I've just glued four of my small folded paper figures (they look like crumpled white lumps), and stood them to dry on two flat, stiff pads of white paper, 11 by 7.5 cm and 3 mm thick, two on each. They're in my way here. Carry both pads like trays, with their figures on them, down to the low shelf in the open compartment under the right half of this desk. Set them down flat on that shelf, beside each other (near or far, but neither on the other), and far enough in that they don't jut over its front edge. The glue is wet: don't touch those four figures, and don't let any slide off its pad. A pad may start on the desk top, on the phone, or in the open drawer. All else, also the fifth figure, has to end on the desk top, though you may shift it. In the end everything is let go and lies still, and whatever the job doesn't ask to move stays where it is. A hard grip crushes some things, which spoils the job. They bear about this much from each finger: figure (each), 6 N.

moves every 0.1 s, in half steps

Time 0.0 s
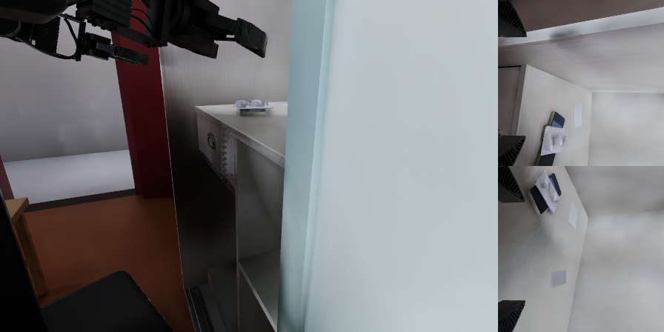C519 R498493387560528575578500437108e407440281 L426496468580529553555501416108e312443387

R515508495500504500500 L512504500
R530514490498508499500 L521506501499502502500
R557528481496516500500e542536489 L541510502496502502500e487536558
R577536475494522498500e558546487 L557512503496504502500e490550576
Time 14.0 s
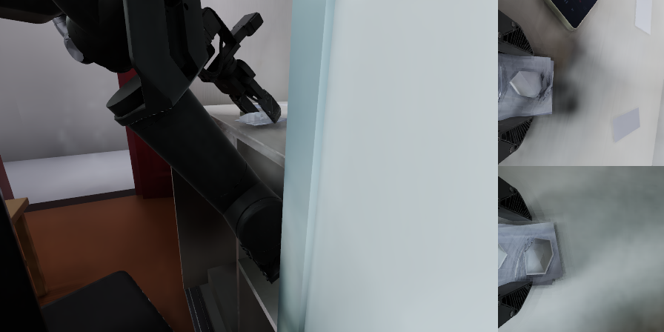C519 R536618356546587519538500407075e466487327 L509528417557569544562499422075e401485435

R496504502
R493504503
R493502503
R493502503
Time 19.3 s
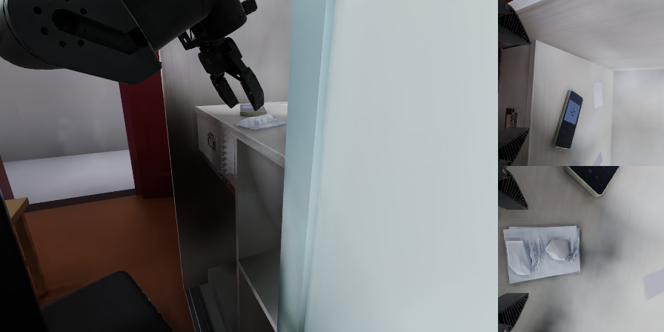C519 R499524410544586526557495418097e444489329 L435501462581544540545500411096e324430477

R543500530505492508500e555504525
R538500522503492507500e570500502
R527500513501494503500
R520500506500496500500
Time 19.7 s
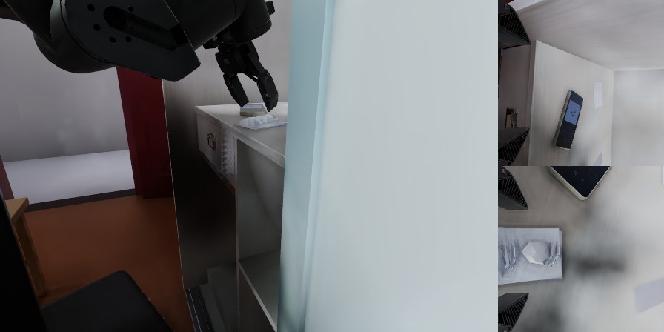C519 R505524414538587530562500421097e453490332 L435501462580544540545500411096e324430477

R507498504e531496484
R504498500e524496484
hold
hold
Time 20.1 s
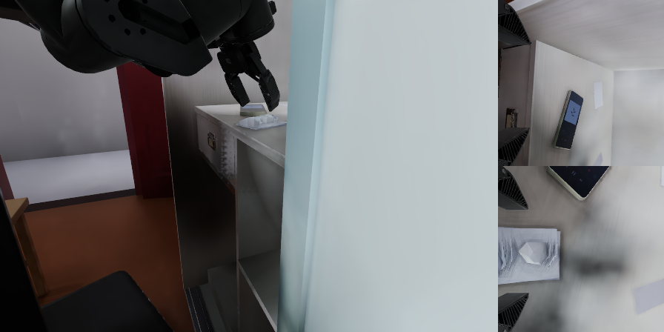C519 R506524415538587530562500422097e457489330 L435501462580544540545500411096e324430477

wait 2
R503504499
R504510500
R502514501e533492474
R500516500e543488466
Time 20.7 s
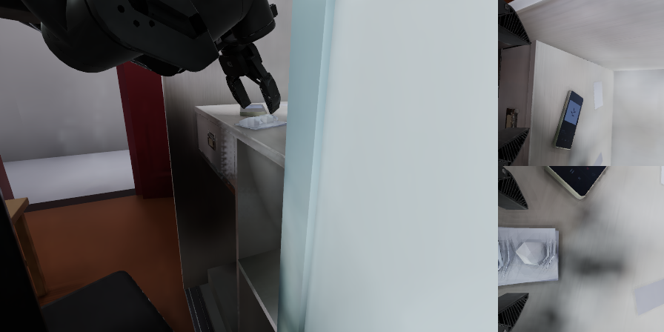C519 R506526415538587530562500421097e459489328 L435501462580544540545500411096e324430477

R503516499497496501500
R502514501
R503514502
R500514500e523490479
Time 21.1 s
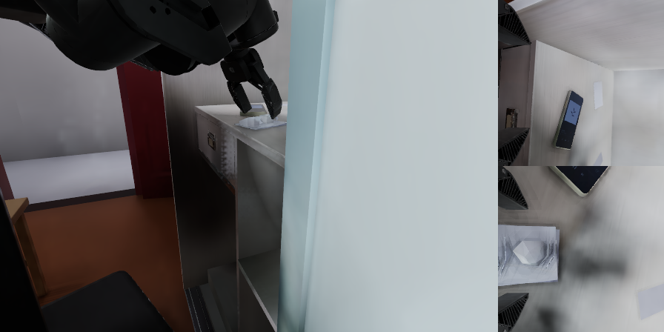C519 R507529416537588530563500422097e463488325 L435501462580544540545500411096e324430477

R498516499e525490476
R501516498
R500516500
R500512500
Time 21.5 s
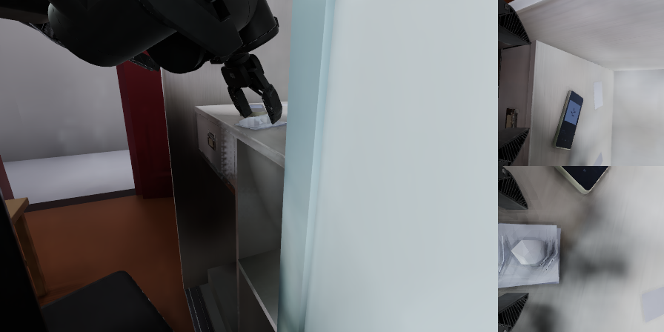C519 R507532416538587530563500422097e466486322 L435501462580544540545500411096e324430477

R498512499
R497512498
R498512496
R498512496e507496488
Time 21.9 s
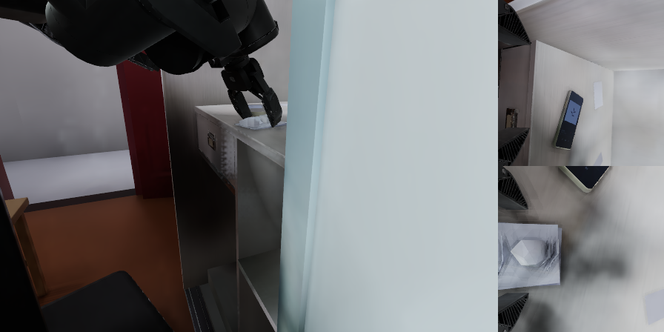C519 R507533416538587531563500422097e466486322 L435501462580544540545500411096e324430477

R498512496e509496489
R498510499
R500500500
R500500500
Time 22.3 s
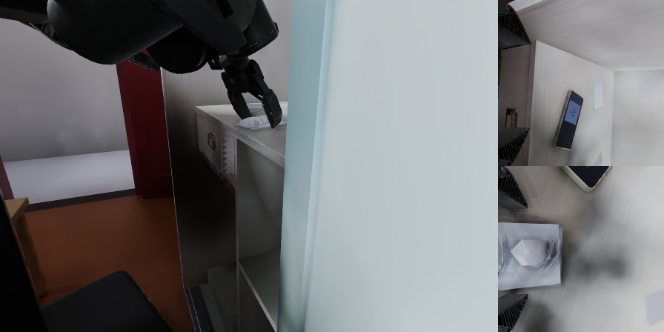C519 R507534416538588530563500422098e467486321 L435501462580544540545500411096e324430477

hold
hold
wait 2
R498498499501500498492
R497496498501500498492
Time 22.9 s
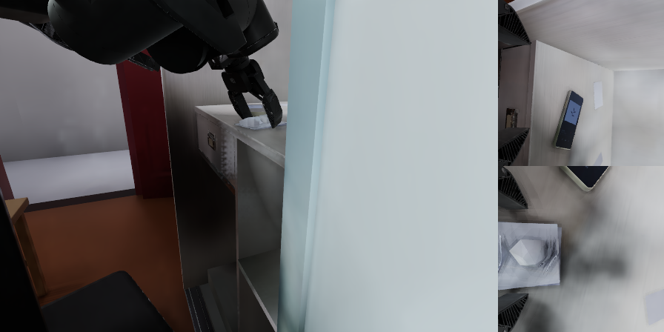C519 R507534416538587531563500422096e467486321 L435501462580544540545500411096e324430477

R495496497500500500485
R496496495499500502489
R498498496499500502483
R498500496500500500487
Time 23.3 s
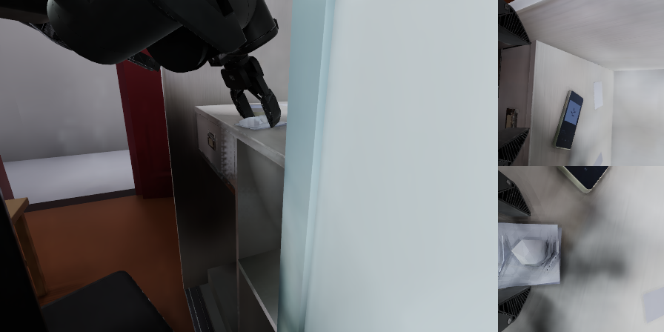C519 R507532416538587531563500422082e467486321 L435501462580544540545500411096e324430477

R497500498500500500477
R495504497499500502481
R494502494499500502486
R495496497499500502487
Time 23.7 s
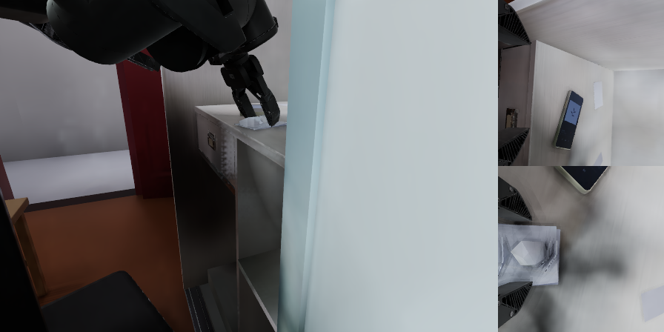C519 R507532416538587531563500422075e467486321 L435501462580544540545500411096e324430477

R493486496499500502487
R493476496
R493466496
R493462496e514494492
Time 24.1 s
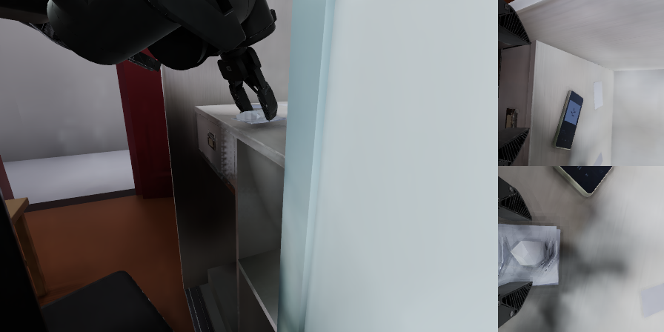C519 R505527414537588530563500422075e467486321 L435501462580544540545500411096e324430477

R496476500e516494494
R502490501
hold
R500496500
hold
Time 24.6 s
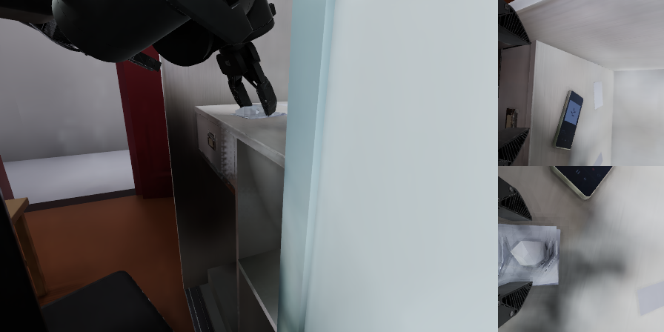C519 R505526414537588530563500422075e469485320 L435501462580544540545500411096e324430477

hold
hold
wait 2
R486498489
R473498476
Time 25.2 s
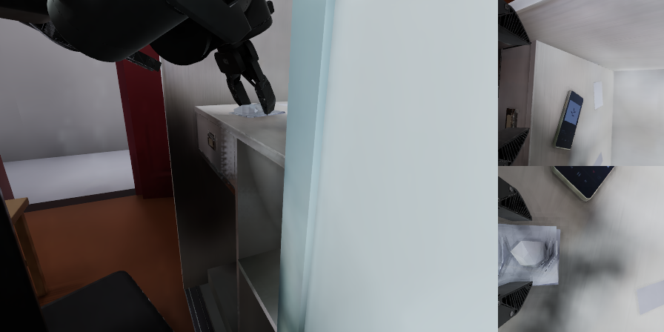C519 R503524413538587531563500422075e467485318 L435501462580544540545500411096e324430477

R452498453
R436496436500502500490
R418500420499504502490
R406502412499504502490
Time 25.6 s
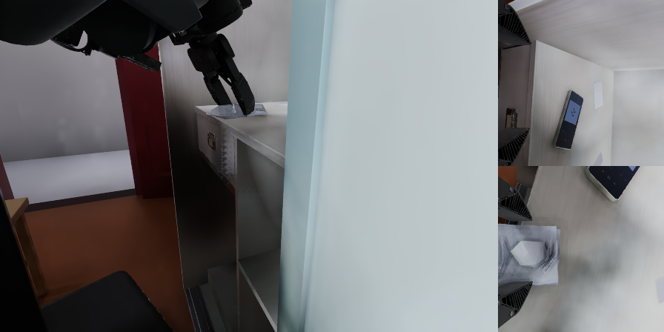C519 R491523400539587531561500421075e456481304 L435501462580544540545500411096e324430477

R409512409499506502490
R411522408498506503490
R424550414497508505490
R439572424497510505490
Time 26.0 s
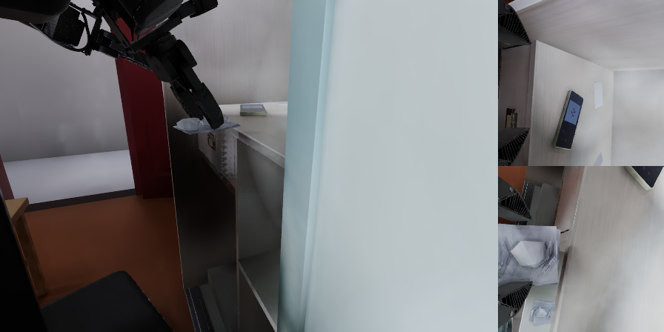C519 R478529385542586529556501417075e442468286 L435501462580544540545500411096e324430477

R457600433495512504490
R471618441495514504490
R487626454495512504490
R495626464496510502490
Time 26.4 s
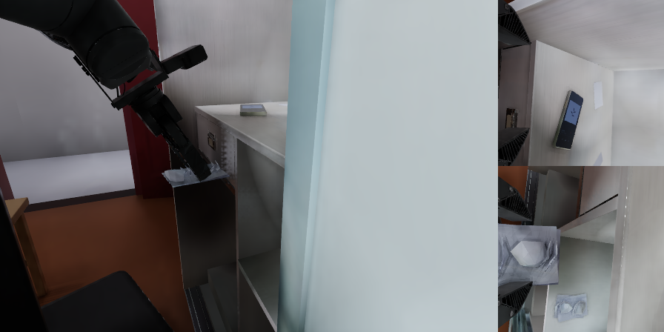C519 R474548376543587525549501413075e436463282 L435501462580544540545500411096e324430477

R507624474497508501490
R510624480499506502490
R523622486e487542546
R528622489497504501490e494546555
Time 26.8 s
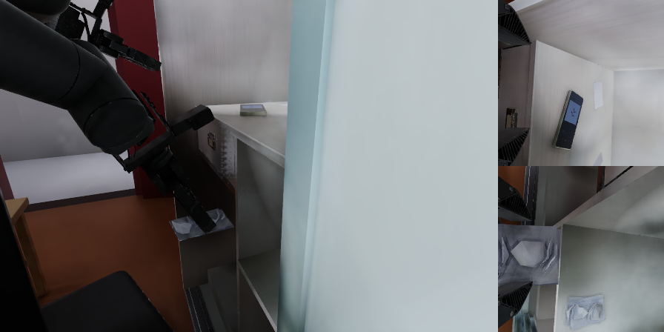C519 R477577371543587523546501411075e434470290 L435501462580544540545500411096e324430477

R545616496498506499490
R561610505
R576600515498504499490
R589590521
